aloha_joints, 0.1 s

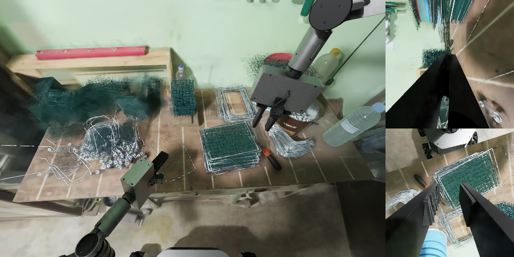R joints 69 67 -50 -79 -33 -64 66, 621 -210 205, -21 15 -97, 26 96 9, 30. L joints 65 89 -46 -101 72 44 17, 560 106 86, 85 -43 -30, -28 12 -95, 1. Base. Head 0 58. Camera 338 0 632, 53 0 -85, 1 -100 0
[1.139, 1.555, -0.806, -1.759, 1.259, 0.772, 0.290, 0.01, 1.212, 1.163, -0.868, -1.379, -0.574, -1.124, 1.149, 0.42, 0.000, 0.000, 0.000, 0.000, 1.012]

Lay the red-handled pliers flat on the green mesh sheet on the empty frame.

[1.096, 1.677, -0.806, -1.644, 1.289, 0.874, 0.288, 0.00, 1.226, 1.066, -0.881, -1.347, -0.632, -1.208, 0.931, 0.42, 0.000, 0.000, -0.001, 0.000, 1.012]
